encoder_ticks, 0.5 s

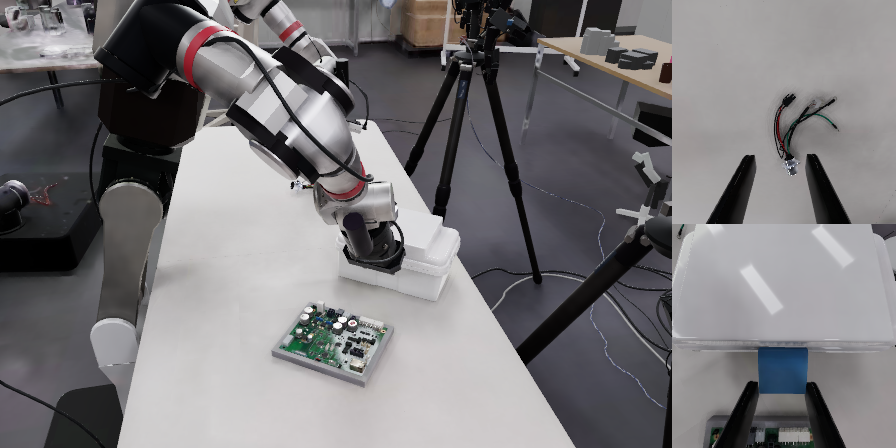R joints -69 -65 98 -94 130 -12 108, 355 -174 101, 29 42 -86, 83 -56 1, 47. L joints -64 75 -87 -82 86 41 65, 331 398 115, 4 0 -100, 1 -100 0, 49. Camera 124 -1061 749, 14 85 -51, 99 -16 0
1262,1313,3160,975,3524,1915,3282,47,1318,2898,1061,1116,3031,2511,2786,49

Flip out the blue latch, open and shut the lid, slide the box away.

1210,1332,3211,1014,3468,1947,3264,37,1318,2898,1061,1116,3031,2511,2786,50
